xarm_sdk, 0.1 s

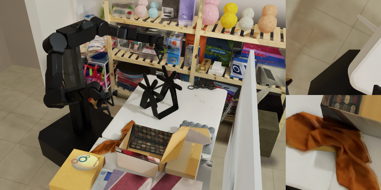R 625 -258 240, 43 26 -87, 52 -86 0, 99. L 366 645 144, 0 0 -100, 72 -70 0, 78. Base. Camera 1549 -1190 1233, -49 66 -56, 80 59 0
right.set_servo_cartesian([625.2, -257.8, 240.0, -180.0, -29.8, 31.1])
right.set_gripper_position(842)
left.set_servo_cartesian([366.2, 645.0, 144.2, 179.9, -0.3, 45.7])
left.set_gripper_position(663)
base.move(0.0, 0.0, 0.0)

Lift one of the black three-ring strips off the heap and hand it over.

right.set_servo_cartesian([625.2, -258.0, 240.2, -179.9, -29.8, 31.0])
left.set_servo_cartesian([366.0, 645.2, 144.0, 179.8, -0.4, 45.7])
left.set_gripper_position(659)
base.move(8.0, 6.1, -0.5)
